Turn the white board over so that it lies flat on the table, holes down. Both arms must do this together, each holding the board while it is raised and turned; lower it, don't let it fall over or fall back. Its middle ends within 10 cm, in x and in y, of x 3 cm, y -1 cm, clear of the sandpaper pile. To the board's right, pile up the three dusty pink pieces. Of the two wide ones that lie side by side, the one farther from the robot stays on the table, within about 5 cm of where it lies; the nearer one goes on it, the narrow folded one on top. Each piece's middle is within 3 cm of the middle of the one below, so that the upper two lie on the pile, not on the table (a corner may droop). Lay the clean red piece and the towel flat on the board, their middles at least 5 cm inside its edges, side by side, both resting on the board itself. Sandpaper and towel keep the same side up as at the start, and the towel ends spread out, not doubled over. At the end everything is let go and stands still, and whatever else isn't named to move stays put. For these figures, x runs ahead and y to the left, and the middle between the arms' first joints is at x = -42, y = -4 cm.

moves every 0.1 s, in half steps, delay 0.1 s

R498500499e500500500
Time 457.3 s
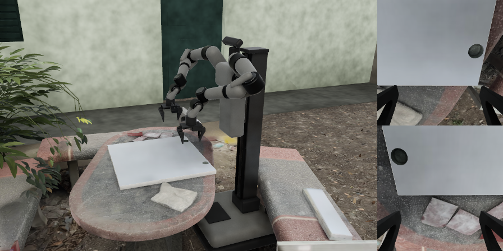C519 R471661743500600502406500467089e502573811 L503661658500600501594499534090e571574623

R493504497499496502500e498502499
R481508495498490506500e500500500 L500502504
R468512494496484509500e500500500
R461516496496480511500e500500500
R461518496496476511500e499500497
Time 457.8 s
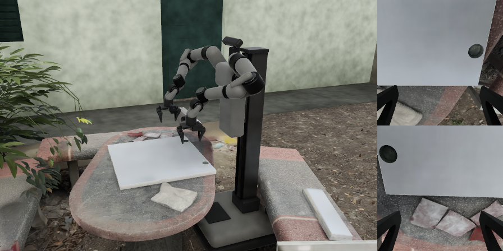C519 R466663741494600498410494457089e502573811 L503661658500600501594499534090e571574623

R458520499498474512500e499500497
R456520498499470515500e497502497
R460524500500466513500e497502497
R467528502500462511500e497502497
R470528510501462509500e499500497
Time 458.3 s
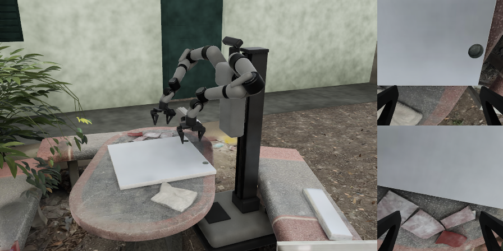C519 R455668741484598492427483434089e502573811 L503661658500600501594499534090e571574623

R477530515503460508500e499500497
R485532522505458504500e499500497
R496536526506458500500e499502497
R502536535509460499500e499502497
R510536542510460497500e499500497
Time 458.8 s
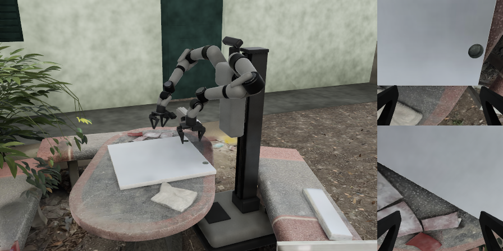C519 R452675747485598490456484412089e502573810 L503661658500600501594499534090e571574623

R515536546511462493500e499500497
R517532551512466492500e497500497
R520528550510470491500e499500497
R521526551511474489500e499500497
R520522548510478491500e499502497
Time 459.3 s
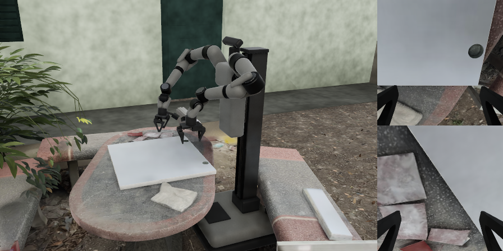C519 R456682759495600495482494402089e502573810 L503661658500600501594499534090e571574623

R519518539509480493500e499500497
R517512530507486492500e499500497
R507508520506492496500e499502497
R502504507e498502499
R501504503
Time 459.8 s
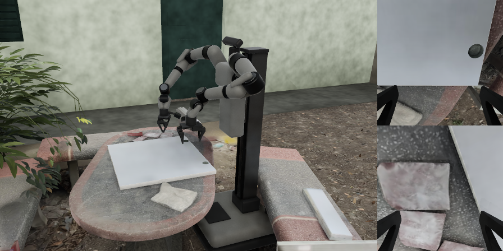C519 R459685765500600499492499400089e502573810 L503661658500600501594499534090e571574623

R502504501
hold
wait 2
R506516496500498500477
R510528491500498500477
R513550488501498498460
